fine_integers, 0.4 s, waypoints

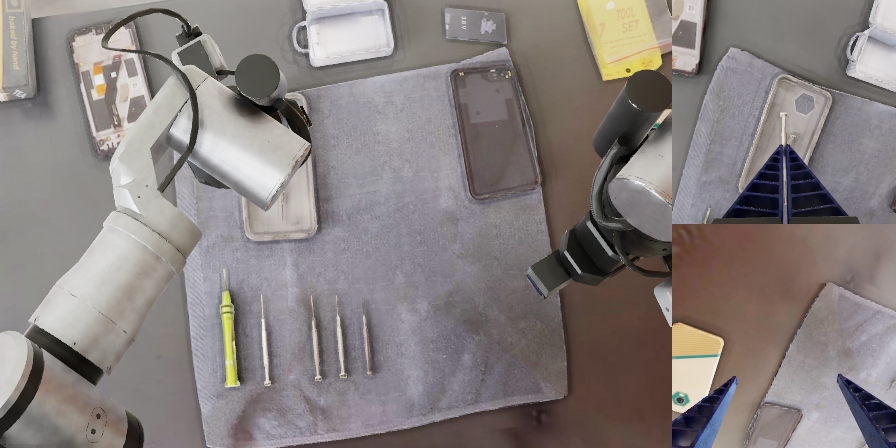R 338 -262 105, -13 1 -99, -40 91 6, 103. L 522 47 65, 33 -6 -94, 31 -93 17, 5. Camera 155 20 1117, 25 -4 -97, -15 -99 0
33788,-26240,10493,6226,-29509,-567,10264,52240,4733,6523,29404,5179,4862,506

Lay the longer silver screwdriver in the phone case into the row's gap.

33787,-26249,10491,6216,-29507,-578,10298,46407,4698,6589,26173,15269,1436,0
